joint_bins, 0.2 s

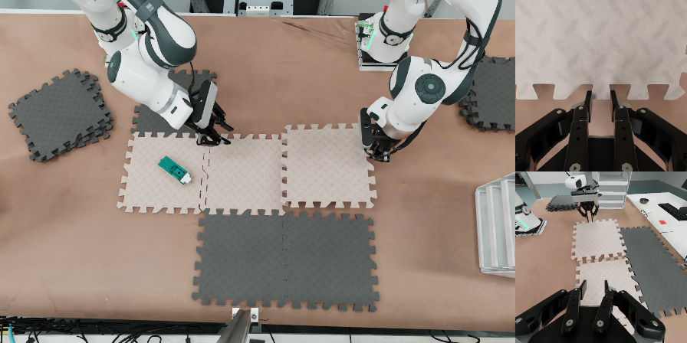R joints -2 17 44 -125 53 162 -91, 477 -59 212, 10 64 -76, 99 -16 0, 42. L joints -9 9 -4 -142 -2 153 80, 477 408 95, 4 -3 -100, -100 2 -4, 25. Camera 872 45 1041, -32 -2 -95, -2 100 -1

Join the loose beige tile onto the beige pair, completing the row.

128 128 128 128 128 128 128 123 128 129 128 128 128 129 128 0
